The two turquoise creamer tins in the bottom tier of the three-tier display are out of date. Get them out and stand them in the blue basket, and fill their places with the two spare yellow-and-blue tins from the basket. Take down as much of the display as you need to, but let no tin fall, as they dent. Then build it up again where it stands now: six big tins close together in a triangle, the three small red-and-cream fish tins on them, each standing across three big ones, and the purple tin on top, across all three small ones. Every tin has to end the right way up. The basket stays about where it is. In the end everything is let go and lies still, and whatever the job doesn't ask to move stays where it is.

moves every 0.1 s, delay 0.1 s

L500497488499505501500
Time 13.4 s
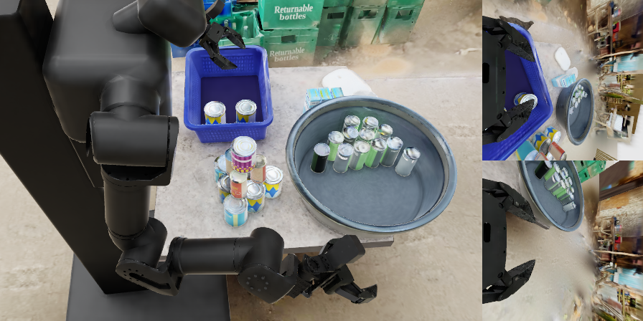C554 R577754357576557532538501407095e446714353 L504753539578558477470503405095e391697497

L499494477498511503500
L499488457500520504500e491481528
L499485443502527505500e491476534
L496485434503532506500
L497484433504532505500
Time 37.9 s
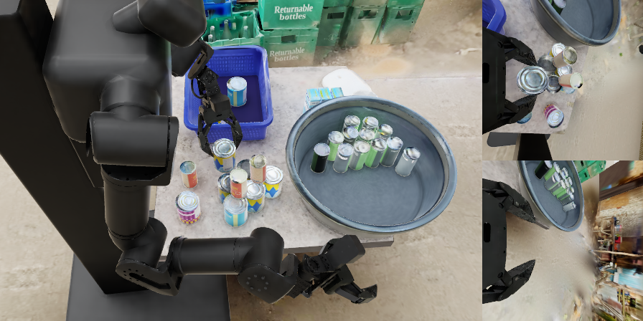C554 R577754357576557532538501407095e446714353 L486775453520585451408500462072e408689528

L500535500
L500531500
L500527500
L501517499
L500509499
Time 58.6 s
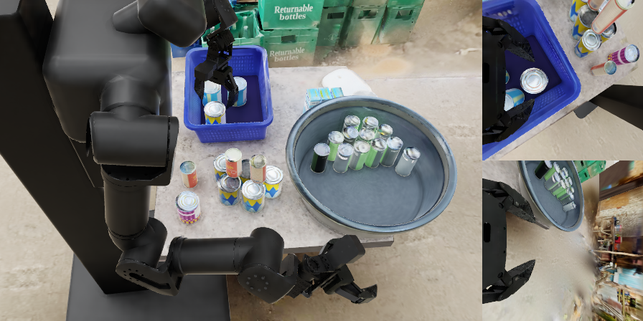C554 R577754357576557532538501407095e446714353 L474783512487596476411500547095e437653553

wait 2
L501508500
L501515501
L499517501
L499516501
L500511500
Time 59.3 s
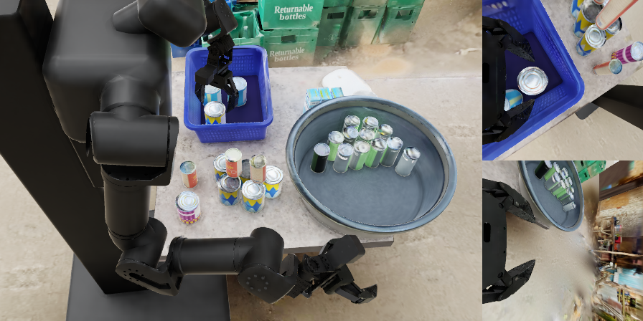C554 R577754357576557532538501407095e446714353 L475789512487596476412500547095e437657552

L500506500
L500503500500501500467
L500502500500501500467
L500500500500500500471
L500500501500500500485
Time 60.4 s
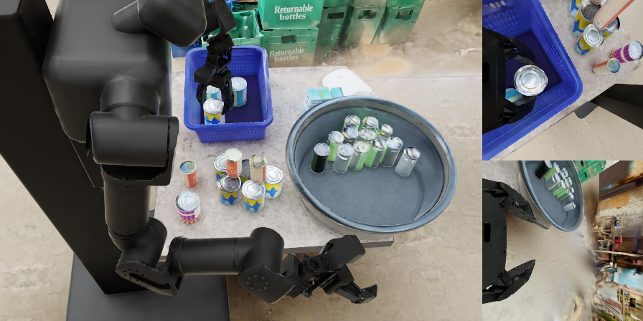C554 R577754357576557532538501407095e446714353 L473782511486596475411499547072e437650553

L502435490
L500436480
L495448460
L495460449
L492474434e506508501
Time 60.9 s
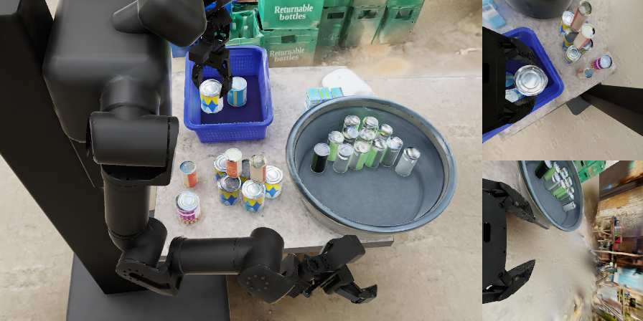C554 R577754357576557532538501407095e446714353 L472754497486596477411499546072e436635553

L493484431e508538504
L491494426
L492500423497501500490
L496505422496500500490
L494508421496499502490
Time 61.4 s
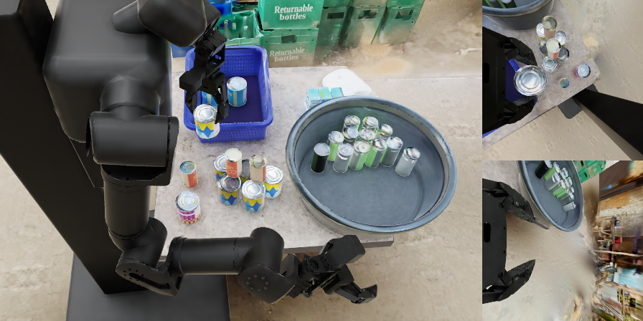C554 R577754357576557532538501407095e446714353 L470753464488597479412500547072e438667546

L499511424497500502490
L504512425497501501490e511576431
L514514430e518558431
L519515433
L532514446
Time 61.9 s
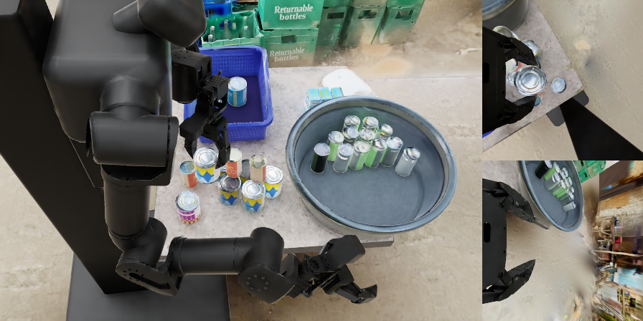C554 R577754357576557532538501407095e446714353 L474760428486596476412499547072e444706517

L540513456
L539510474
L535507486e530498488
L524505495e525495499
L517501499
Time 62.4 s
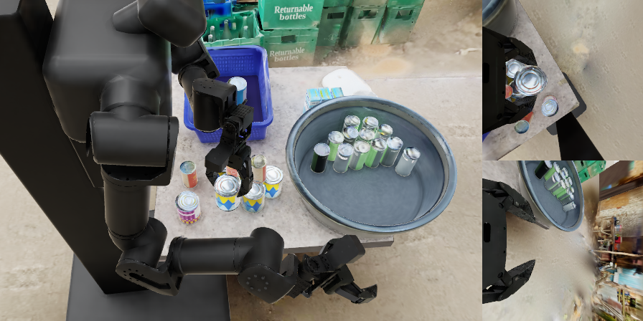C554 R577754357576557532538501407095e446714353 L490765415486596476412499547072e456712501

L507500499
L503499499
L502498499
L502498499
L502498499
L502498499
L501498499
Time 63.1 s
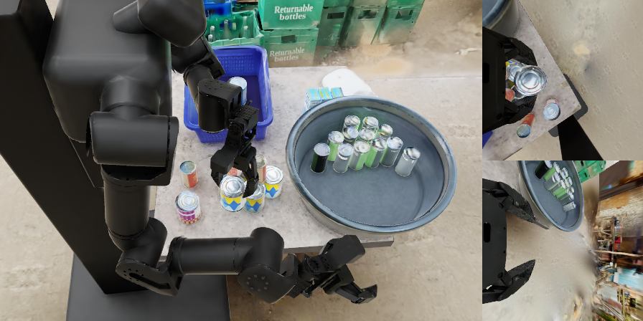C554 R577754357576557532538501407095e446714353 L491766415487596476412499547072e458711501

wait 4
L501510500
L501519500
L499529502
L498535502
L498537503e496500502
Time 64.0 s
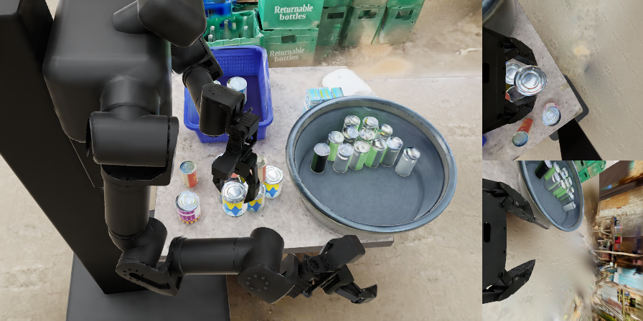C554 R577754357576557532538501407095e446714353 L492775414487596475412501547072e457712500

L498537503e497501500
L499533504
L498529503
L498518501
L499510501
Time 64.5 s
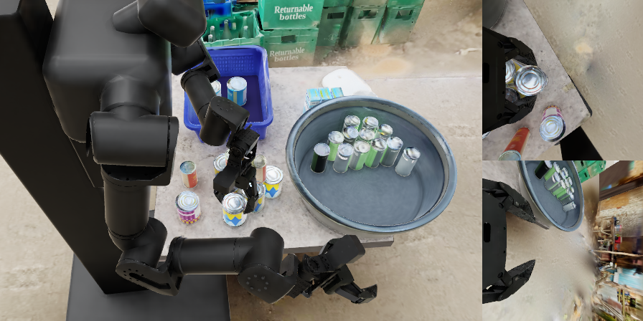C554 R577754357576557532538501407095e446714353 L492790415487596476412500547072e456712500

L499505500
L499502500
hold
hold
hold
L499501500500500500517
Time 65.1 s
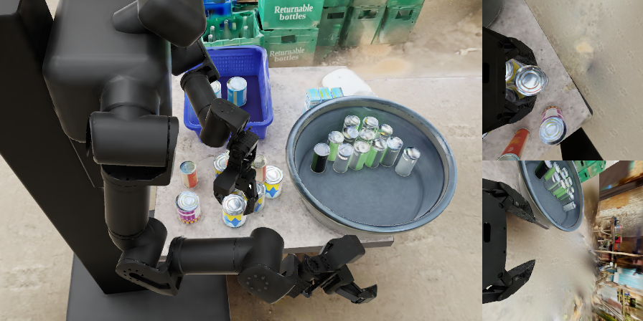C554 R577754357576557532538501407095e446714353 L492791415487596476412500547072e455712500

L500501500500500500517
L500501500500500500514
L499501501500500500507
L499502501
L499502502
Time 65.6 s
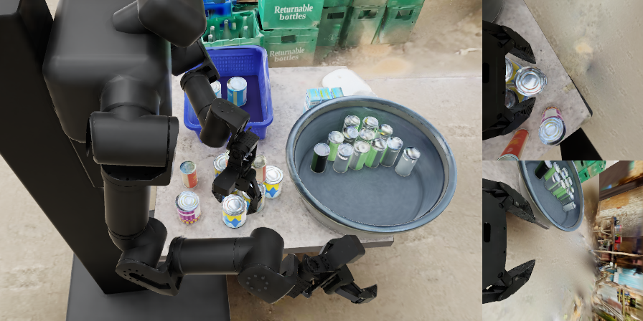C554 R577754357576557532538501407095e446714353 L492791414487596475412500547088e455712500

L499502502
L499502503
L499492503
L498481503
L489474509499501501482
L479472516497502502482
L462481528495503503486
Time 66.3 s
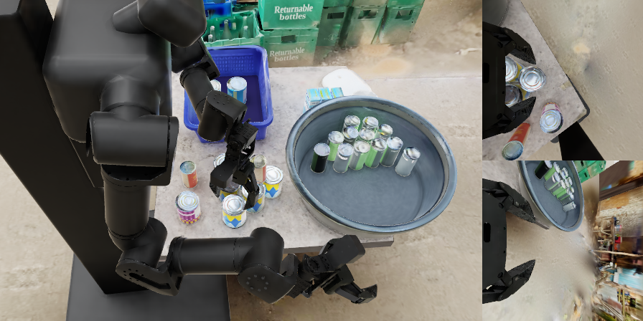C554 R577754357576557532538501407095e446714353 L488780417485595473413501549077e452709507

L450488535493505504494
L444496542493506506500
L446498543493506506500
L452503547495505506500
L456506549495505506500e476456543
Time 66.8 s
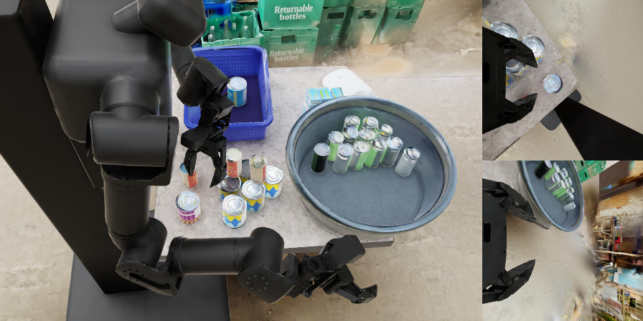C554 R577754357576557532538501407095e446714353 L462776434474588461418501558071e439697529

L472508544497504505500e485464531
L484510538498502504500
L496507524
L499507518501501501500
L499503507
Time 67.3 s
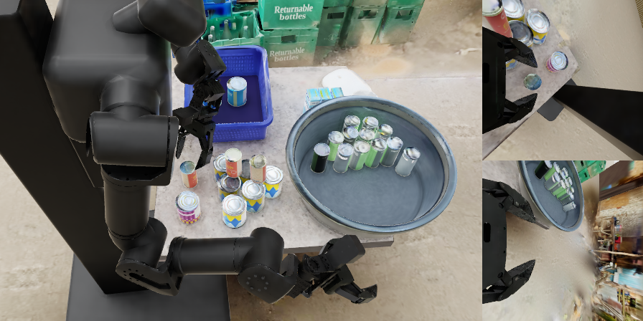C554 R577754357576557532538501407095e446714353 L455778448468584457421501562071e435684541

L500503506
L500502504
L500502503
L500502504
L499502504
L499502503
L499502503
L499501503
L499501503
L499502504
L499502504
L499502504
L499510504
L500519504
L499522503
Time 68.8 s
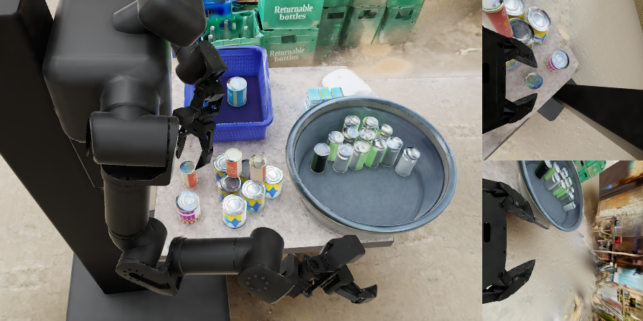C554 R577754357576557532538501407095e446714353 L455782449468585457421501562071e435684540

L499522502
L498515502
L498509502
L499505502501500500467
L499504502501500500467
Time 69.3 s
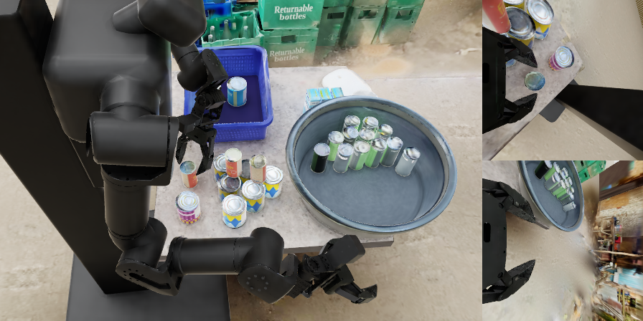C554 R577754357576557532538501407095e446714353 L455788449468585458421501562065e435688538

L499503502501500501474
L499502503501500501490
L499503503501500500489
L498503504501500500489
L498502504
L499502503
L499503503
L498503504
L498502504
L499502503
L499503503
L498503504
L498502504
L500492502
L502481500
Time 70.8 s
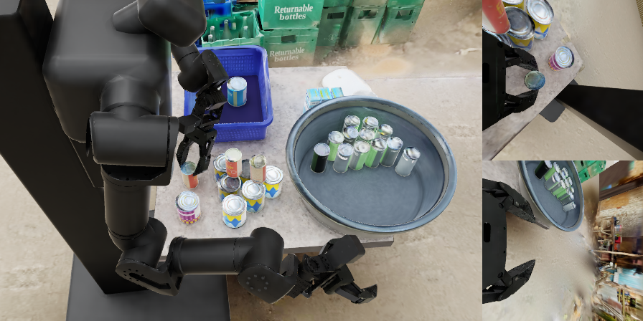C554 R577754357576557532538501407095e446714353 L455787449467585458421500562049e436688538

L509462493500498500490
L515449487
L526447478500497500490
L534450472500495499490
L545465464499494498490
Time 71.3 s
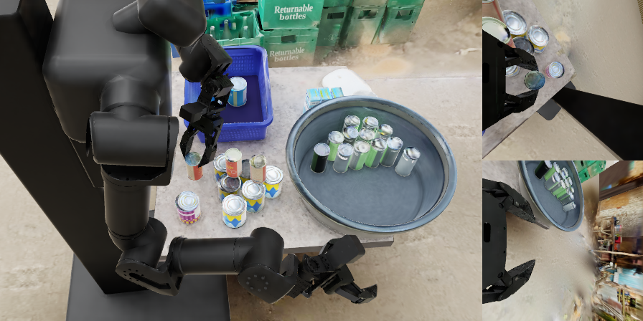C554 R577754357576557532538501407095e446714353 L465764441469585458418498557049e439689536

L551480460499494499490e523541460
L555495466499494499490e526536459
L554502472499493499490
L544506488501495500490
L535505496501497500490
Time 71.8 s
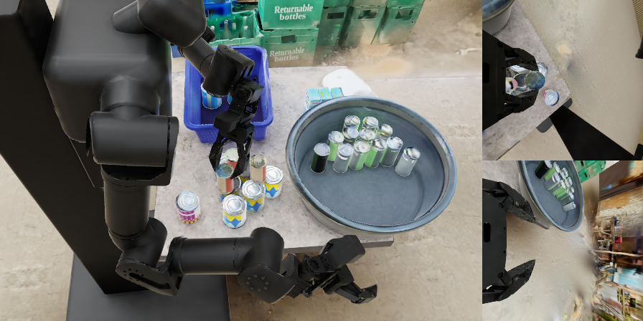C554 R577754357576557532538501407095e446714353 L489760425474585453413500549049e450703522

L522505503501497500490
L512502504
L504502503
L502501502
hold
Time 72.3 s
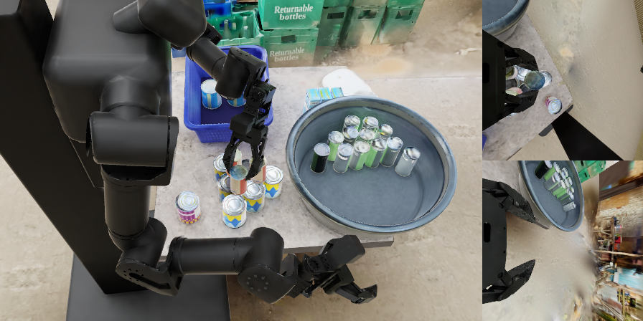C554 R577754357576557532538501407095e446714353 L495761426475585453412500547049e454704519

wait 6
L500505502
L500508502
L500510502
L499511501
L498509500
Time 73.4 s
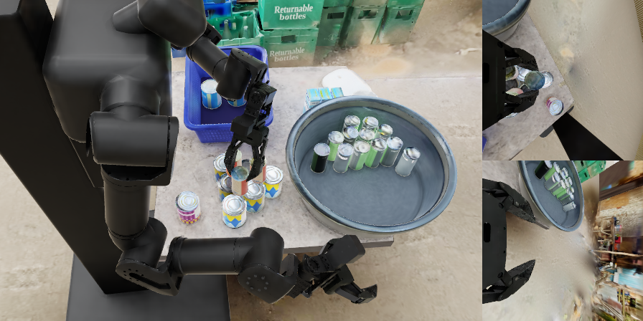C554 R577754357576557532538501407095e446714353 L496764427476585453411500546049e454704519

L497507500
L498504499
L498502499
L498501498
L498500498
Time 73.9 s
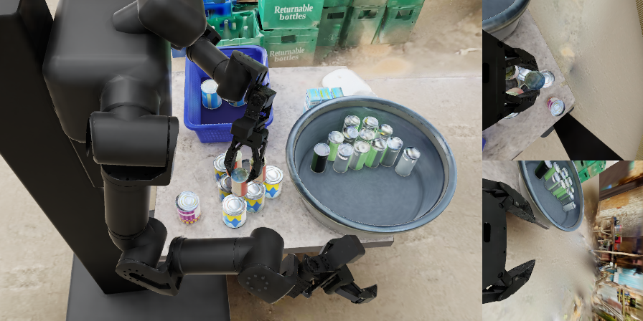C554 R577754357576557532538501407095e446714353 L496766427475585454412499547049e453704519

L498500499
L499500499
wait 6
L499500499500500500516
L499500499500500500516
L500500499500500500513
L500501500500500500506
hold
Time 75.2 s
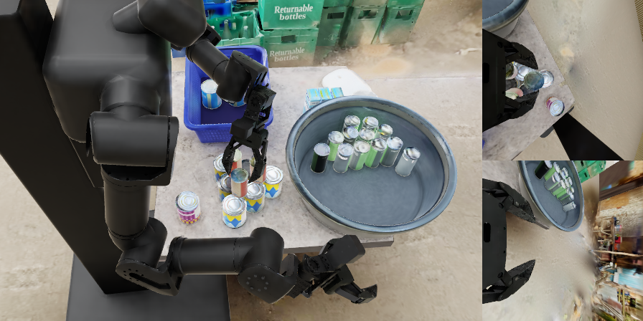C554 R577754357576557532538501407095e446714353 L496766426475585453412500547064e453704519

hold
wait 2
L499490500
L498479500
L491475494499502500530
L484477489498503500530
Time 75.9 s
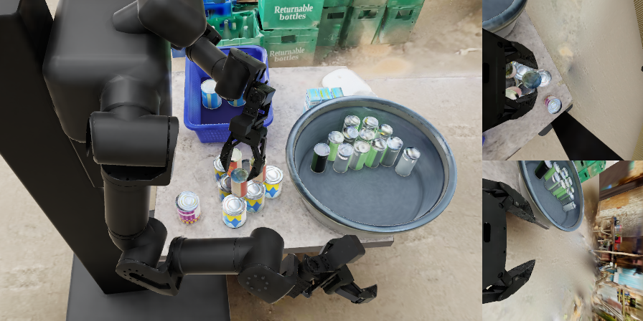C554 R577754357576557532538501407095e446714353 L494759425474584453412499548070e452704519

L467495482497504501523
L453512478496506502510
L442526483495507504500
L442532489495507504500
L444539501498506505500
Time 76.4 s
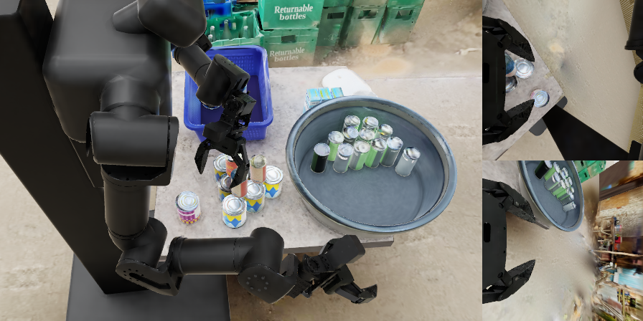C554 R577754357576557532538501407095e446714353 L472765416467580449417502556095e446705519

L448541505498506504500
L463537508499504503500
L476531508500503502500
L489520505
L495512504e495502497
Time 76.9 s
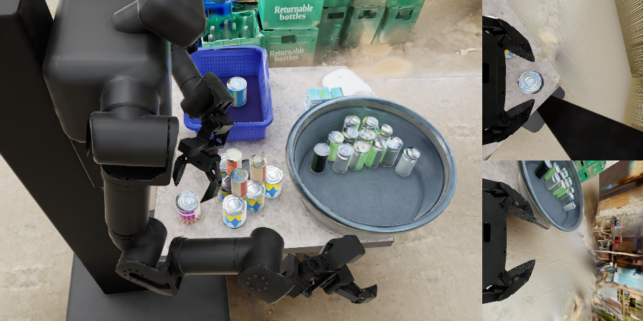C554 R577754357576557532538501407095e446714353 L456781418460577449421500562095e439704521

L499505502e495502497
hold
hold
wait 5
L500508499
L500515499
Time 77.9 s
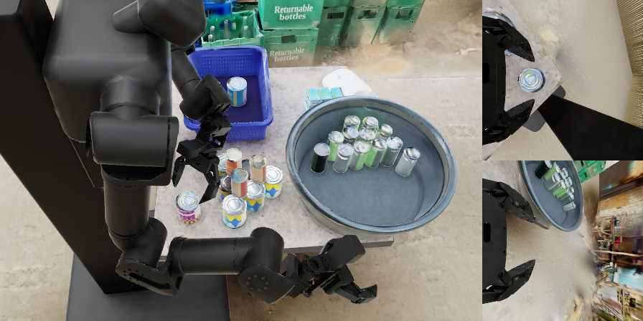C554 R577754357576557532538501407095e446714353 L455783418460577450421500562095e437705520

L500518499
L500518500
L500512500
L500506500
L501503499500500500464
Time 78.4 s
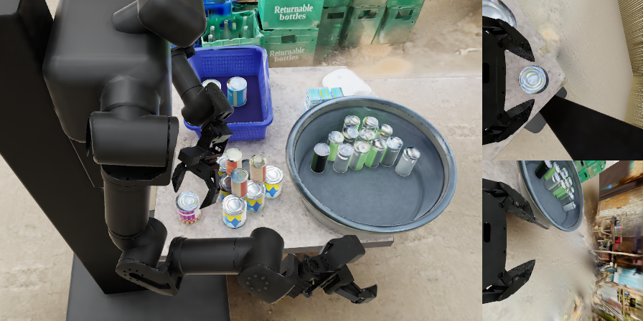C554 R577754357576557532538501407095e446714353 L455790418460577450421500562095e438706518

L500502500500500500464
L500501500500500500469
L500500499499500500483
L500500500500500500488
L500500500500499500488
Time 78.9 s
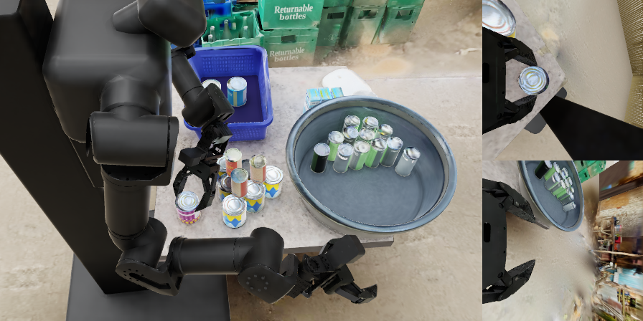C554 R577754357576557532538501407095e446714353 L455791418460577449421500562072e438706518

L500500500500499500488
L501489503
L501478505
L507458510
L511444516
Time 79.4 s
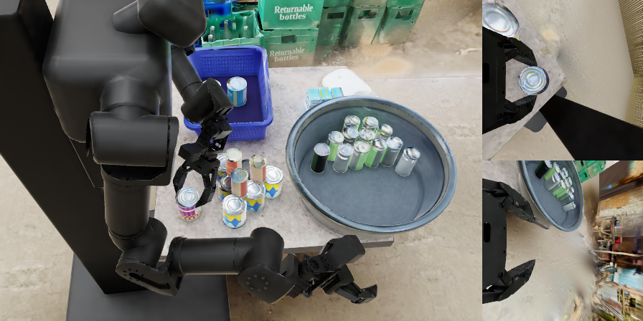C554 R577754357576557532538501407095e446714353 L456782421460577450421499561072e438703522

L520437517
L525436516
L532437513
L536440514e514495505
L543447513e521498501
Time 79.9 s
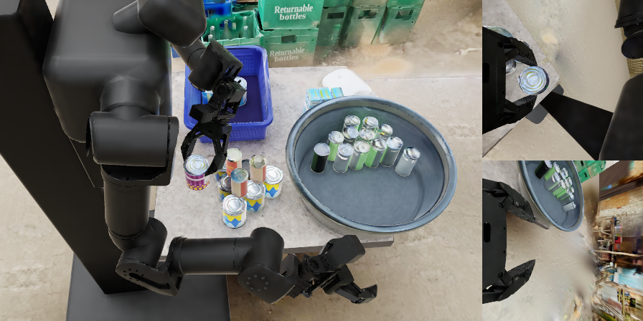C554 R577754357576557532538501407095e446714353 L468752430459577450421498562072e443697529

L549453511
L555474511
L557491511
L546502509e530494498
L537504506e527492500
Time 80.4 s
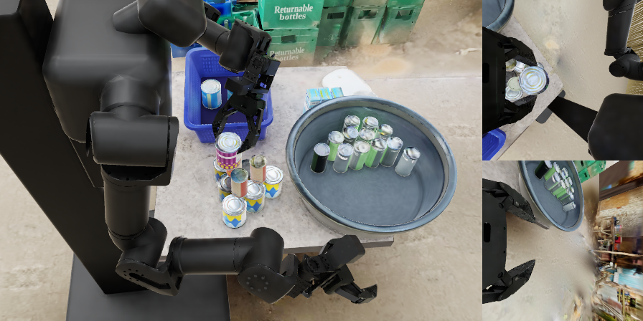C554 R577754357576557532538501407095e446714353 L492741435460576449421500561072e454696528

L523504505
L513502502
L504499498
L501498498e506495503
L500498498e505495503
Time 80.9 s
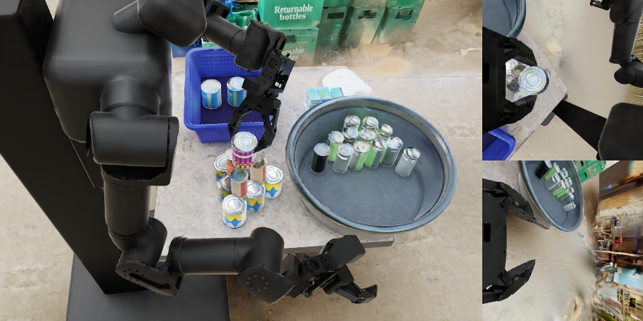C554 R577754357576557532538501407095e446714353 L498742436460576449421500561072e460695528

hold
hold
hold
L500503501
L499506500
L498509500
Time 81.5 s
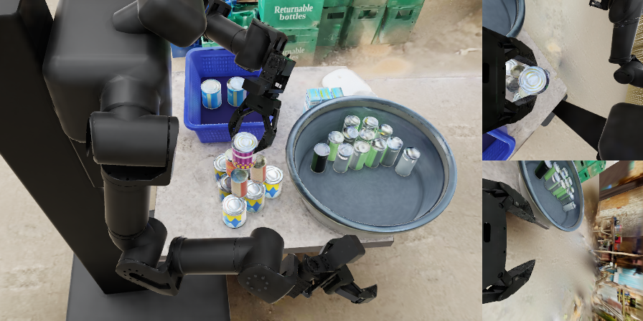C554 R577754357576557532538501407095e446714353 L498743437461577449421500561072e461694529

L499510500e503496503
L499508500e505494504
L500506501
L500502500
hold
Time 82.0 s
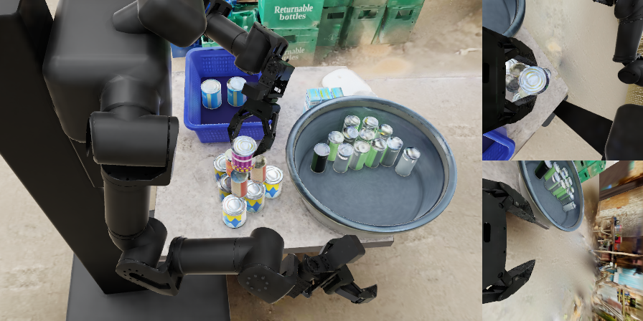C554 R577754357576557532538501407095e446714353 L498747437461577449421500561072e461693529

hold
hold
L500500500500500500515
L500500500500500500515
L500500500500500500513
L500501500500500500506
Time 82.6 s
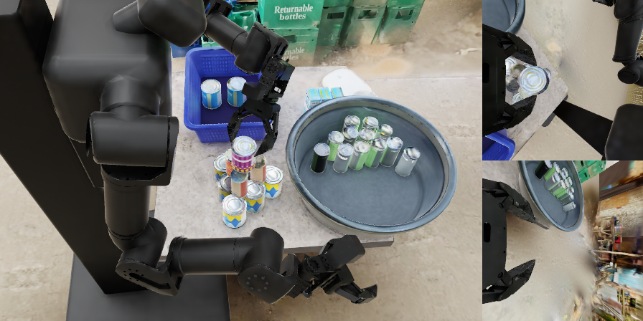C554 R577754357576557532538501407095e446714353 L498747437461577449421500561084e461693529

hold
hold
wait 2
L501492503500501500509
L503483505500501500509
L511467512500500499507
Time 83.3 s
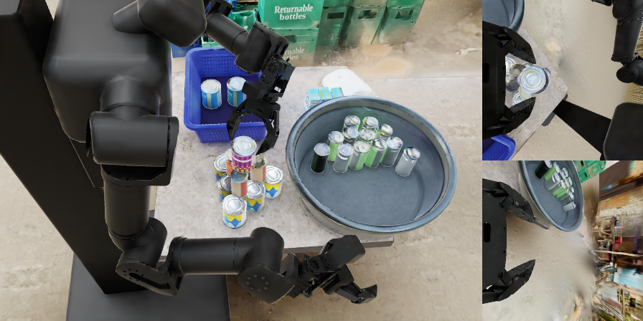C554 R577754357576557532538501407095e446714353 L498744437460576449422500562091e462691530

L515455517
L518455519
L517459518e513475514
L513468514e512475513
L512477513
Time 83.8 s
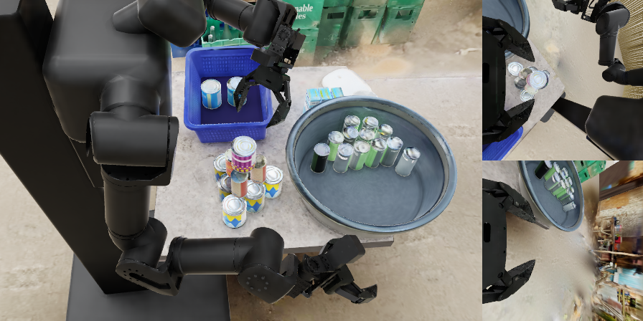C554 R577754357576557532538501407095e446714353 L505723445460576449421500562094e466684535

L506486507
L505492505
L502496503e503490505
L501498502e503490505
L501500502
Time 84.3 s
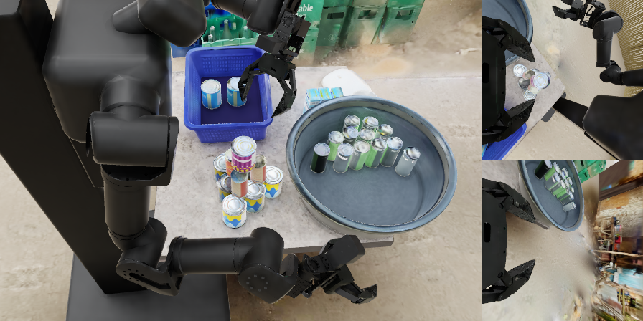C554 R577754357576557532538501407095e446714353 L506719447461577449421500562094e468679537

hold
hold
hold
hold
hold
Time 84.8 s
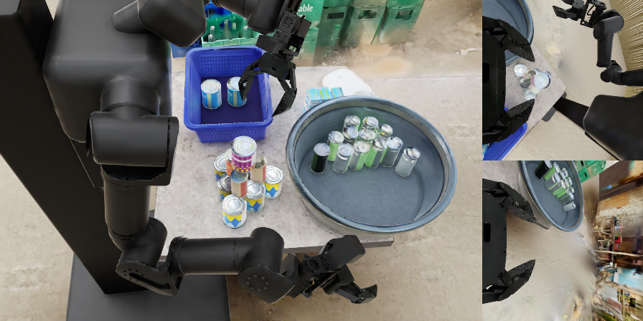C554 R577754357576557532538501407095e446714353 L506719447461577449421500562094e469678538

hold
hold
hold
hold
hold
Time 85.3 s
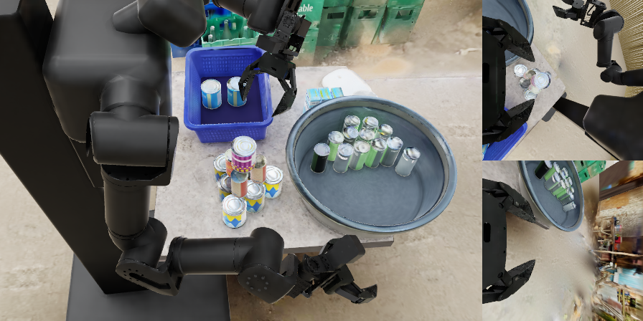C554 R577754357576557532538501407095e446714353 L506719447461577449421500562094e469678538

hold
hold
hold
hold
hold
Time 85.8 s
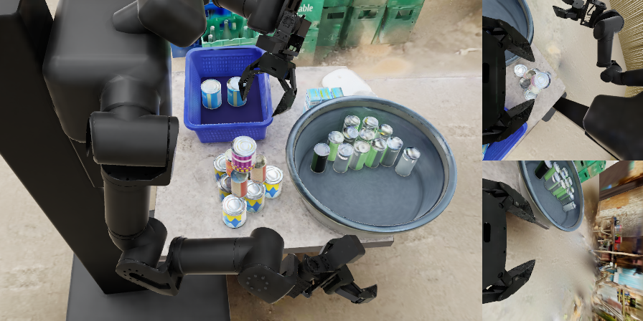C554 R577754357576557532538501407095e446714353 L506719447461577449421500562094e469678538

done
